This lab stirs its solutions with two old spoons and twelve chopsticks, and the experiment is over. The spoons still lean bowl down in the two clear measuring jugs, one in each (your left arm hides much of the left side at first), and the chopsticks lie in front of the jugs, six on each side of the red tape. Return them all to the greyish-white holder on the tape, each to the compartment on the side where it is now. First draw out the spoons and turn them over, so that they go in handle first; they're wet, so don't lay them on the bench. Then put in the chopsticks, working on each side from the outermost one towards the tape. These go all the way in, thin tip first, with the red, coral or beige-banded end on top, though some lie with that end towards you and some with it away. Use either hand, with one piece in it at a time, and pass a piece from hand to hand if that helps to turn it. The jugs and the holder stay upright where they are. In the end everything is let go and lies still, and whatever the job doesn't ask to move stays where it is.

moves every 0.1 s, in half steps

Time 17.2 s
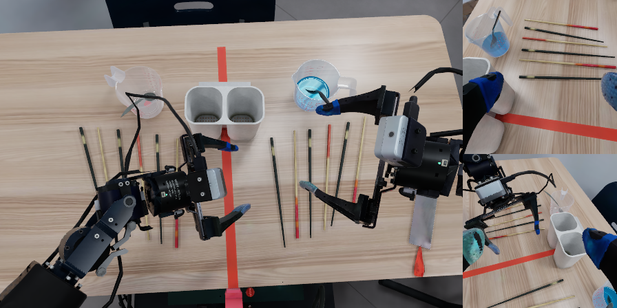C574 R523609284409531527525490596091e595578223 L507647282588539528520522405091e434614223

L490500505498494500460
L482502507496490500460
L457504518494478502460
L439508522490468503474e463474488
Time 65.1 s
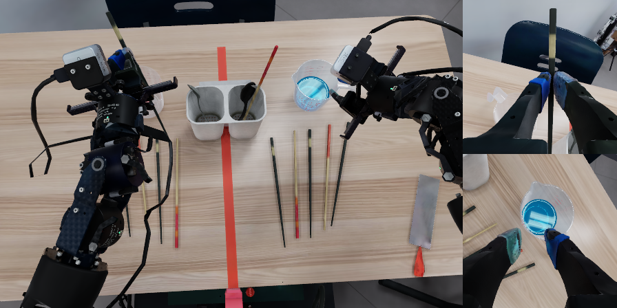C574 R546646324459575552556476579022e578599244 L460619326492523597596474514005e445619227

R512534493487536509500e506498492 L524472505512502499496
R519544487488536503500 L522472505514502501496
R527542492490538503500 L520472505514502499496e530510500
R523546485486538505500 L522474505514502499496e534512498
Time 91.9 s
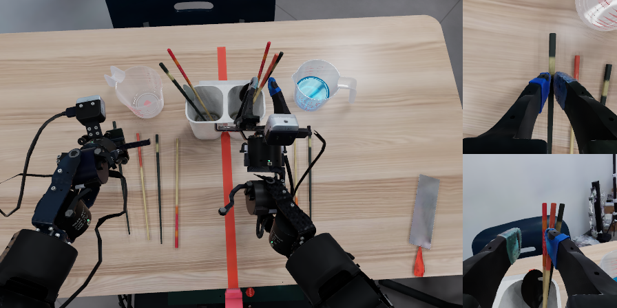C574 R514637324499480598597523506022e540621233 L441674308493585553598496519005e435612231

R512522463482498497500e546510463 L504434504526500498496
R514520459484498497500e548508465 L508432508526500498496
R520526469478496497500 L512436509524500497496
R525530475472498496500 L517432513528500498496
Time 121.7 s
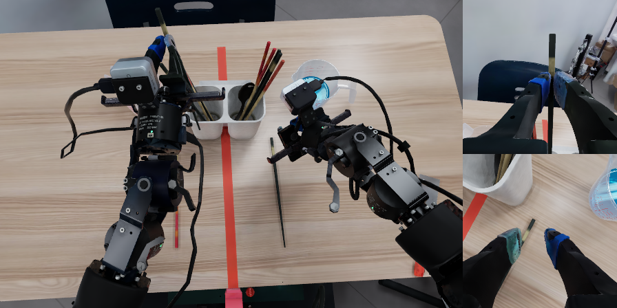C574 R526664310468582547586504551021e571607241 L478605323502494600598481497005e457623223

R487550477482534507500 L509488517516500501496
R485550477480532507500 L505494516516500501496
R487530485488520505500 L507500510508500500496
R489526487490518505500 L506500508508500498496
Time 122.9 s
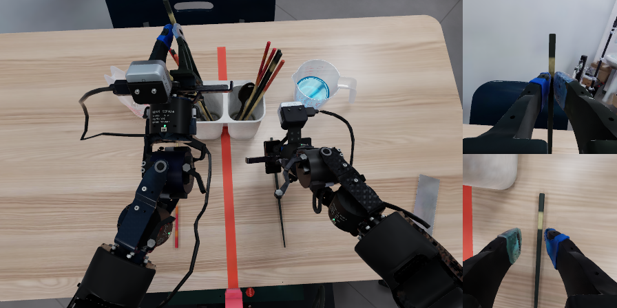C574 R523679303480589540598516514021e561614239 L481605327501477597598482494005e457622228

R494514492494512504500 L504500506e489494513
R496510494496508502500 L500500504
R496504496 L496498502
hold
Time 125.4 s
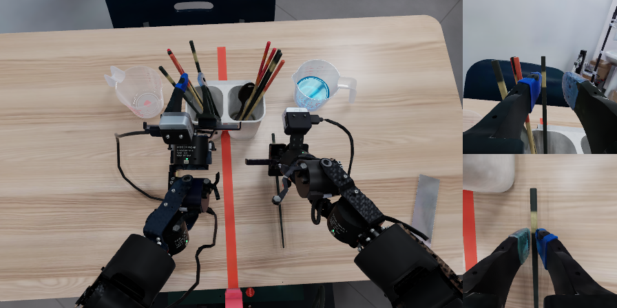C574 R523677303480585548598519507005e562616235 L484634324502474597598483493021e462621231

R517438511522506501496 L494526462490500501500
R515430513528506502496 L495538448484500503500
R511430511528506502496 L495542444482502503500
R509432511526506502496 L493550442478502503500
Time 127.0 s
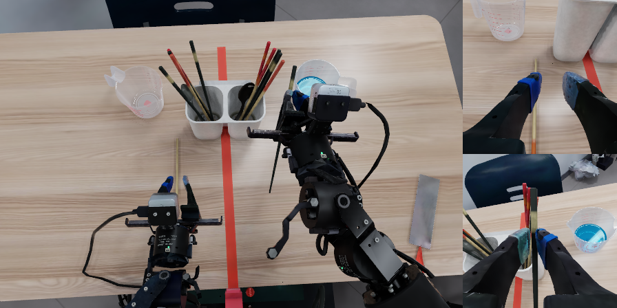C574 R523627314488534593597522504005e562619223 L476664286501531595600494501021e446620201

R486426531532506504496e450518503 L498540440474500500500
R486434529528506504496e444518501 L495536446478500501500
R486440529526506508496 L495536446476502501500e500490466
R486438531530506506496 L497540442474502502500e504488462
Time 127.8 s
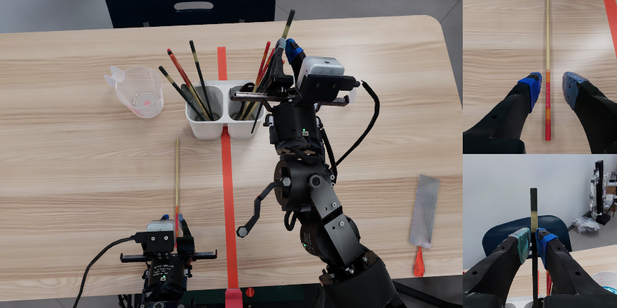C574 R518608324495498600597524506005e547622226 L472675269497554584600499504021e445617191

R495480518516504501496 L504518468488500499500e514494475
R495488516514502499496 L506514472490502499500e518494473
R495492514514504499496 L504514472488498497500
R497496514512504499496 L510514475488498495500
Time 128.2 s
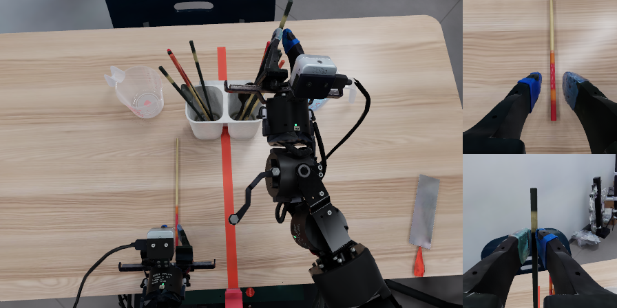C574 R517607327497489599597523506005e544622228 L472677265497559581600501503021e447616188

R495494512512502501496 L507512480492498498500
R495494512512502501496 L507512480492500498500e515498485
R497496512512502499496 L507512478492500498500e519496481
R497496512510502499496e501496516 L507512476490498497500
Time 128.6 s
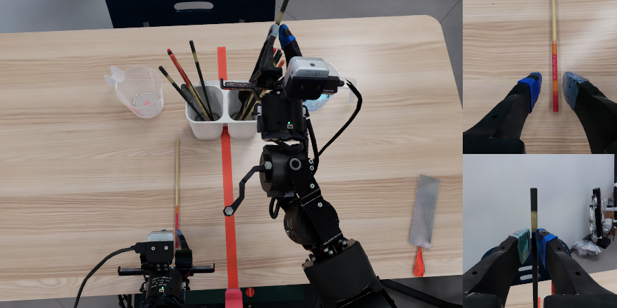C574 R517607329498481598597522506005e543622230 L471679263496562579600502503021e448615186

R500496508506502500496e505496514 L511510483492498496500
R496492504 L508504492
R502494502 L508502494
R502494502 L508502494
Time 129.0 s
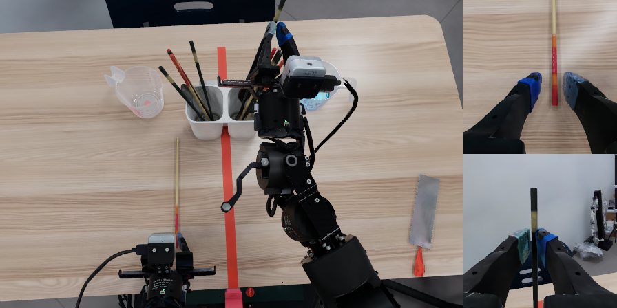C574 R516606330498480598597523507005e543622231 L471679262496563578600502503021e449615185

R502494500 L508502494
R502494500 L508502494
R502496500 L508500496
L504500498
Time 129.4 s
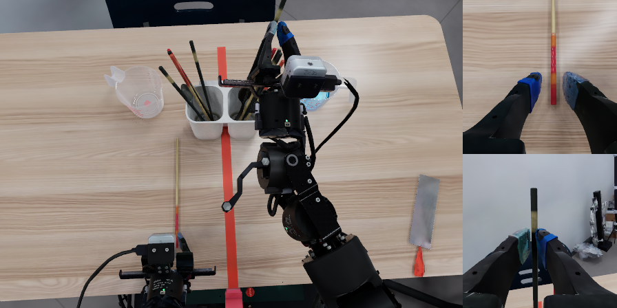C574 R516606330498480598597522507005e543622231 L472679262496563577600501504021e449615185

hold
hold
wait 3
R498514500 L500506498
R498526498 L500512496
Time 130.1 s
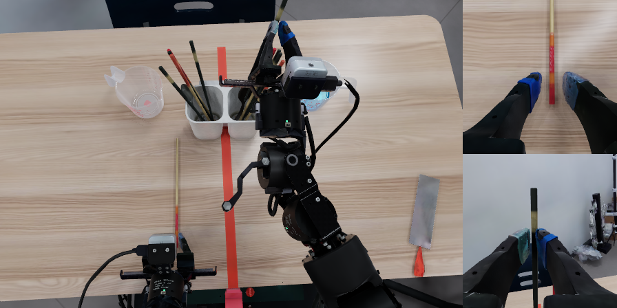C574 R516607330499478598597522506005e543622231 L472680261497563577600501504021e449615185

R494556496 L500520494
R492572494 L502526494
R492572494 L502522496e524506497
R494570494e500498506 L502514500e524504497
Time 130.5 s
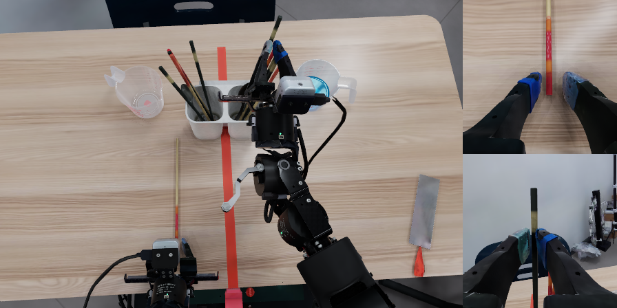C574 R516618329499478597597522506005e541622230 L473684260498564577600500503021e451616185

R494572494e497496512 L496512500
R488570495 L498512498
R494564498 L498508500
R488562495 L498506500
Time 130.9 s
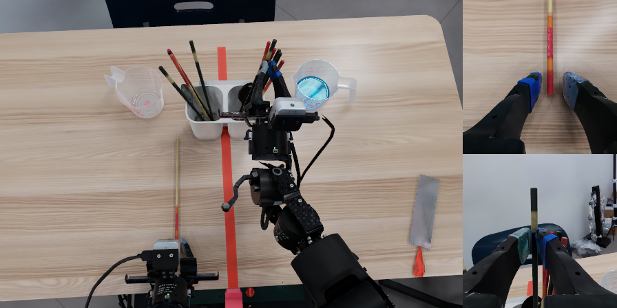C574 R515631328498478598598521506005e540621232 L473685259497564577600500504021e453616185

R490550495 L498506502500500500479
R496532498 L498506500500498502479
R496508502500500502516e503496512 L494506500498498502491
R498502502500500502516e507496512 L494508498
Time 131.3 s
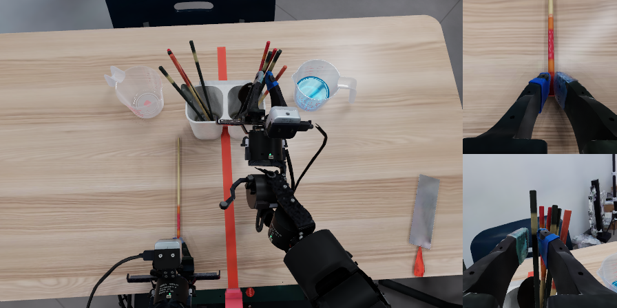C574 R514636327499479598597523506013e538621234 L474685260497563578600500503005e453617185

R492498500500498498512 L490496499500502502500
R502504500 L486486499502502504500
R501504488 L472464504509510513496
R499504478 L461444512515518517496
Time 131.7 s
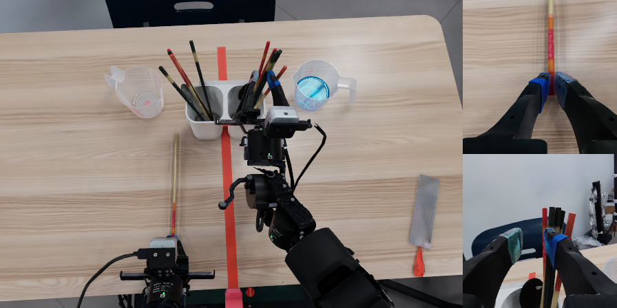C574 R514635327499479598597523506019e539621234 L470681261498560580600504499005e450615184

R502504468 L451438513519522521496
R502508464 L447440515521524523496e453470485
R504506474e523504487 L465460508515516517496e473478488
R503506482500498500520e522500497 L467460510513516517496
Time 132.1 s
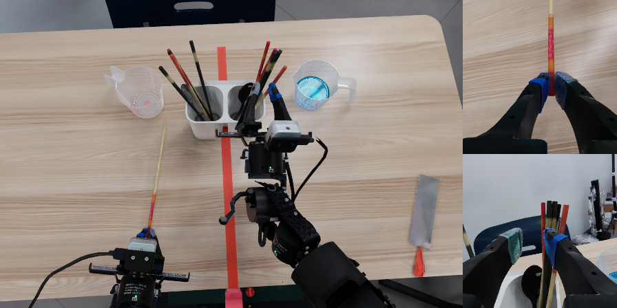C574 R514636321499479598597523506024e542622230 L461672264500551586598518489005e442610182

R505502486502498498520 L469448516517524521496
R509502488500500498512 L465440524521530525496
R509504486 L471444524519530525496
R509506484 L480450527517532525496
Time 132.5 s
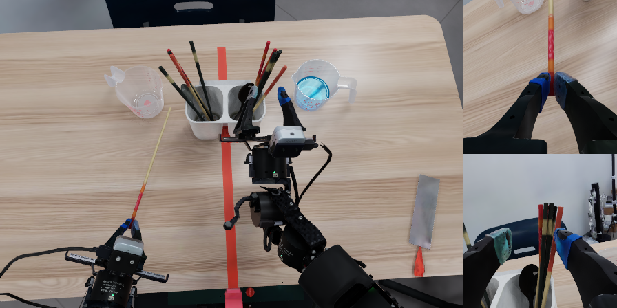C574 R516635319499478597597522506039e544622229 L456662267509542590590535475005e433605184

R507506486 L488452529517532525496
R509506486 L494456536517532525496
R509506486 L500458540515532525496
R511506487 L501458548514532527496
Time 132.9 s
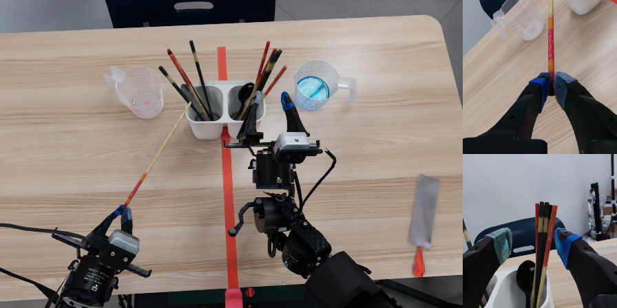C574 R517636317498478597597522507039e546622227 L455655273521538590576552460005e426602188

R511506487 L503460550514532527496
R511506489 L507460552514532527496
R513506489e516498497 L509460553512532527496
R513504489e518498497 L511462555512532527496
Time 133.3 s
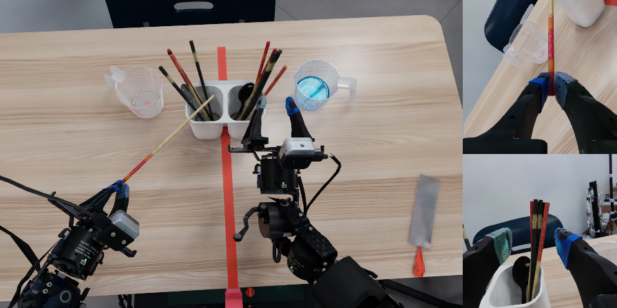C574 R519636315499479598597523506039e549622226 L455649282533537587555567451005e421600196

R511502489 L513462555512532527496
R513502489 L513460555512530527496
R513504489 L511460555512530527496
R513504489 L511458555512530527496
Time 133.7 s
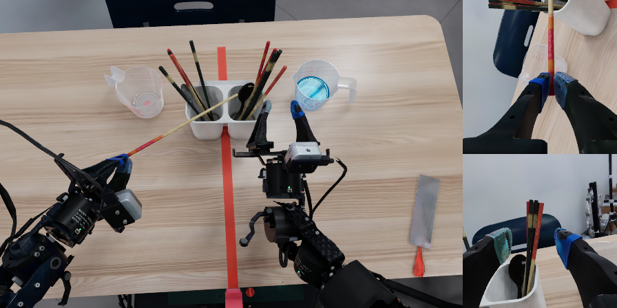C574 R521636314498478598597522507039e551622225 L458644291543538582534577446005e419600203

R515502489 L511458555512530527496
R515502489 L513454553514530527496
R515502491 L513454551512530527496
R517502491 L513452549512530529496
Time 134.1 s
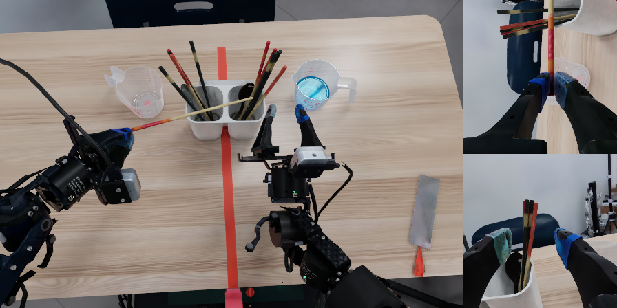C574 R523636312498479598597522507039e553622223 L461637300552544573504584446005e418599213

R517502491 L513450551512528529496
R517502491 L515448549512528527496
R515502491 L515448547512528527496
R517502491 L518448543512530529496
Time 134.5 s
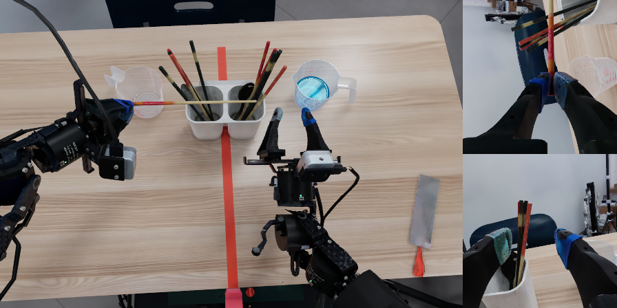C574 R526636310498479598597521506039e555622221 L462629308556551565477585453005e418597223

R517502491 L520446543510530529496
R517502491 L520444541510528529496
R515500491 L520444541512526529496
R517500491 L520446539510528529496
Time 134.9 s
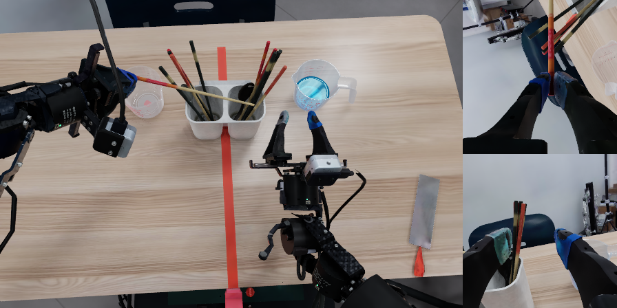C574 R528636309498479598597521506039e557621220 L465621315556560558452580464005e420593234

R515500491 L522448535508528529496
R517502491 L522446535508526531496
R515502491 L524448533508526531496e519446557
R517500491 L524450531508526533496e521442553
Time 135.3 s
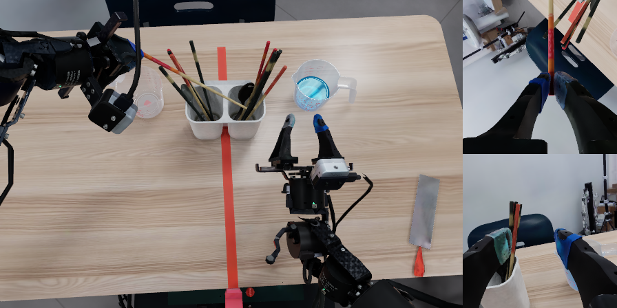C574 R530636308498479598597521506039e559621218 L468614321552570550431568476005e423585245

R515500491 L522452531510526535496
R517500491 L524454529510524533496
R515502491 L525464523506522530496
R510500493 L519476515505516520496
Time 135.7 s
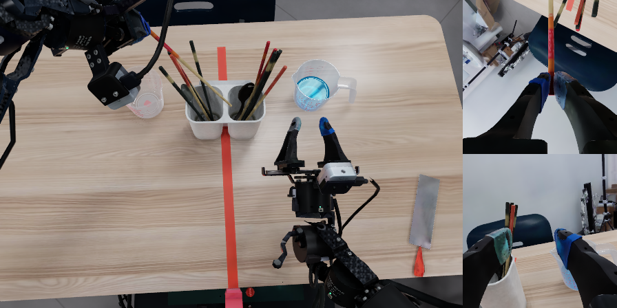C574 R533636306498479598597521506039e561620217 L472607326543577547416553490005e428577253

R508500492 L517482513503514518496
R510500495 L513490511503514522496
R512502495 L515490513503514522496
R508500496 L514492507501512514496
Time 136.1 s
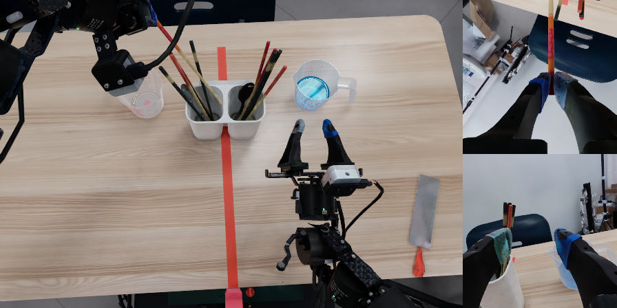C574 R534636305498479598597521506039e562620216 L474605328537581545409542498005e433573257

R506500494 L510494507501510514496
R508500494 L508496506501510516496
R510502495 L512496509501512518496
R508500494 L514494509501512518496
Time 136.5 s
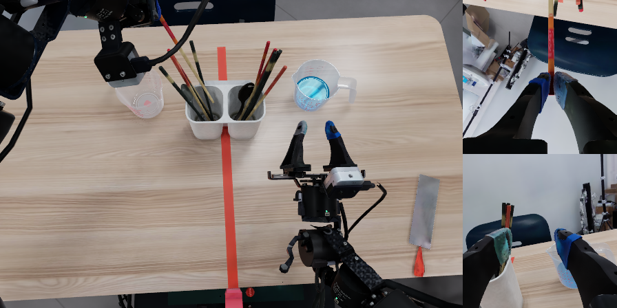C574 R535636304498479598597521506039e563619215 L475605330532584544406533505005e436570259

R506500496 L510496505501508512496
R504500498 L506498500500504504496
hold
hold
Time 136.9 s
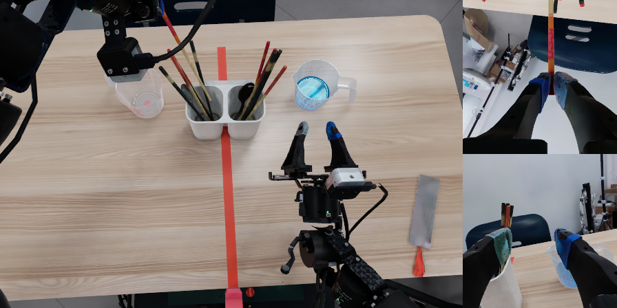C574 R535636304498479598598521506039e563619215 L476604331530585544405530507005e438569260

L500502496
L500502496
hold
hold
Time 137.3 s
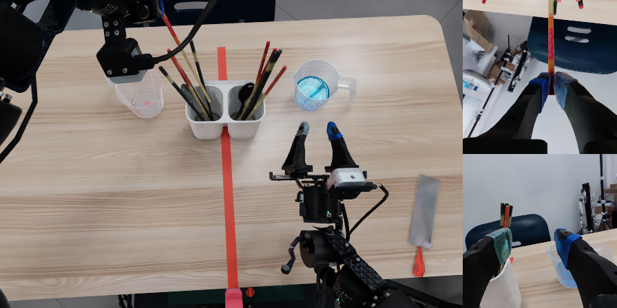C574 R535636304499479598597521506039e563619215 L476604331530585543405530507005e438569260

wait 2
L502514500502500502496
L502528498
L504552496502500500496
L502574492502498500496
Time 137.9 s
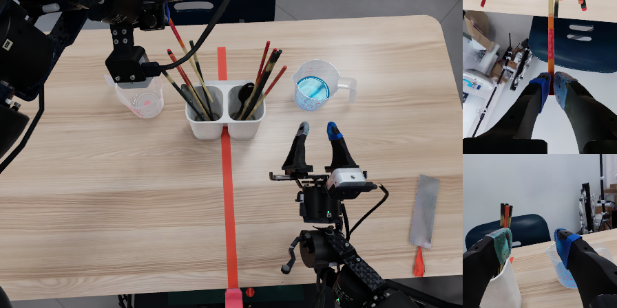C574 R536636304499479598597521506039e563619215 L477609331530584546405529509005e438572260

L500568492
L501570490500498502496
L502574494
L502566492
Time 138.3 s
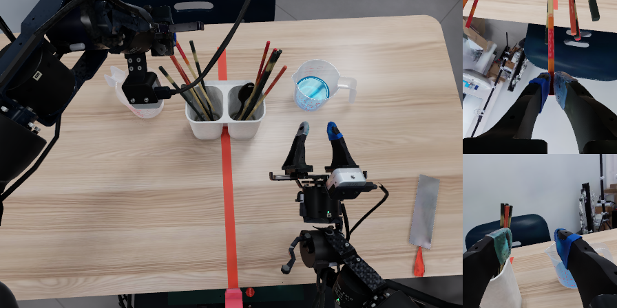C574 R536636304499479598597521506039e563619215 L478622330529583547404528508005e437578259

L503558490498498500496
L504548492
L502534494
L502522494
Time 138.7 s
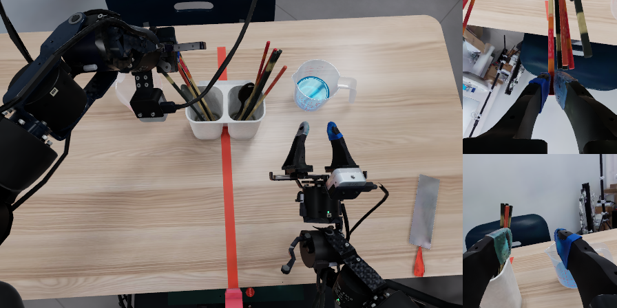C574 R536636304499479598597521506039e563619215 L478629329528584547404528507005e437582258

L502508500500500500516
L500504500502500500516
L500504500502500500512
L498506500
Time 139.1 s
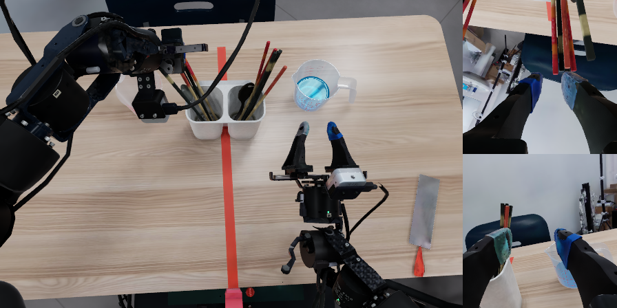C574 R536636304499479598597521506039e563619215 L479630329528583548404528508019e437582258

L496492494
L493480488
L484462471498498498500
L478450459498498494500
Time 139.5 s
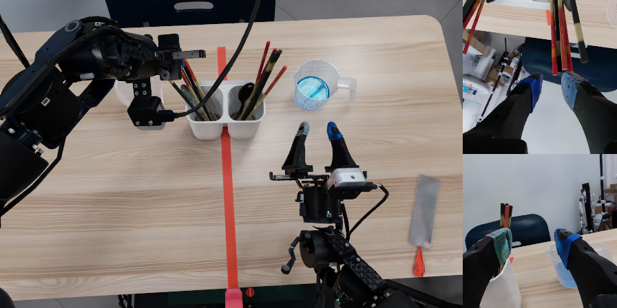C574 R536636304499479598597521506039e563619215 L478627324529584546404528508019e433581256

L478462463502498496520
L482482471502498500520
L487496477502498502512
L491498481
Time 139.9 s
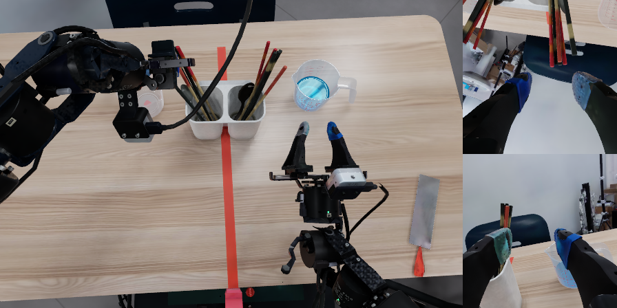C574 R536636304499479598597521506039e563619215 L475623319529583547404528508039e428580252

L493498484
L493498486
L493498488500500500500
L493498486
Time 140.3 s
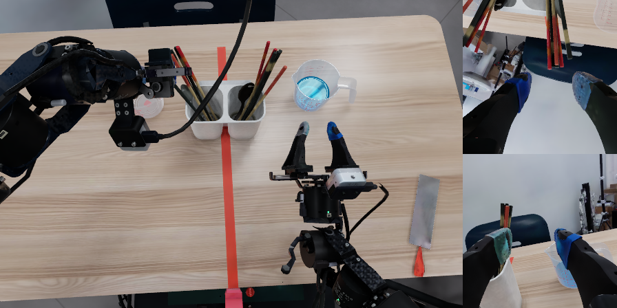C574 R536636304499479598597521506039e563619215 L474622316528583547404528509039e426579250

L495498490
L496498494
hold
hold
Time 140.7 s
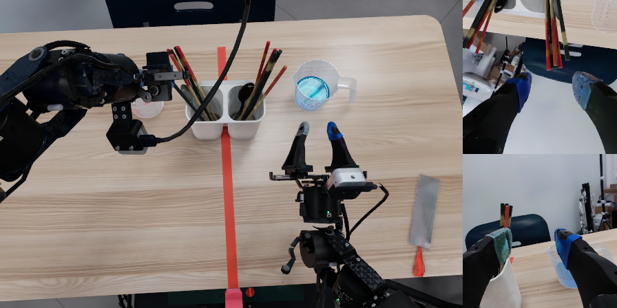C574 R536636304499479598597521506039e563619215 L474622315528583547404527509039e425579249

hold
hold
hold
hold
hold
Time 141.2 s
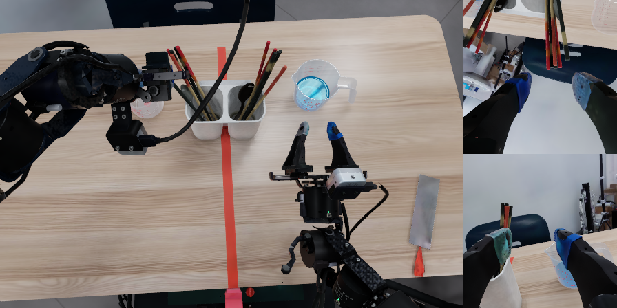C574 R536636304499479598597521506039e563619215 L474622315528583547404528508039e425579249

hold
hold
hold
hold
